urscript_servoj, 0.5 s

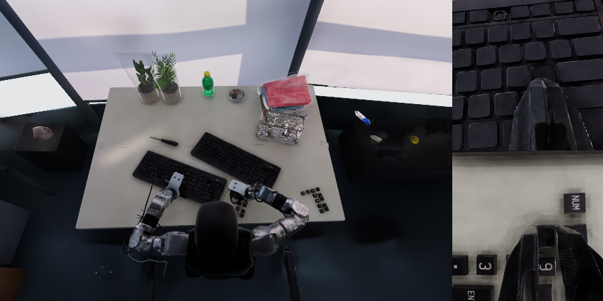R joints -43 -59 50 -25 49 57 22, 238 -75 22, 17 50 -85, 94 -35 -1, 14. L joints -9 53 -11 -18 -46 48 -6, 305 169 23, 68 -34 -66, -47 -88 -2, 0. Camera -108 -10 1129, 46 -2 -89, -2 -100 1
servoj([-0.7539, -1.0224, 0.8773, -0.4422, 0.8540, 0.9864, 0.3804]) # right
rq_move(210) # right
servoj([-0.1592, 0.9178, -0.1981, -0.3151, -0.7958, 0.8344, -0.1013]) # left
rq_move(255) # left

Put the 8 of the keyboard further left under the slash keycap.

servoj([-0.7382, -1.0079, 0.9127, -0.4096, 0.8062, 0.9411, 0.3885]) # right
rq_move(255) # right
servoj([-0.1343, 0.9205, -0.2233, -0.3026, -0.8093, 0.8851, -0.0929]) # left
